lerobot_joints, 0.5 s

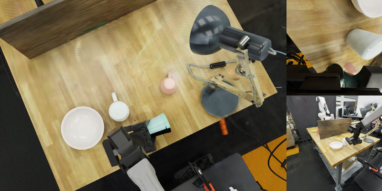R joints 7 115 71 -30 21 -75, 407 -48 71, 29 -32 -90, 93 -12 34, 58. Camera 388 -4 1135, 13 -7 -99, -48 -88 0
{"j1.pos": 7.4, "j2.pos": 115.2, "j3.pos": 71.2, "j4.pos": -30.4, "j5.pos": 20.6, "j6.pos": -75.1, "grip.pos": 79}

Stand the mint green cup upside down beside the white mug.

{"j1.pos": -2.5, "j2.pos": 105.0, "j3.pos": 63.7, "j4.pos": -6.6, "j5.pos": 3.5, "j6.pos": -38.8, "grip.pos": 23}
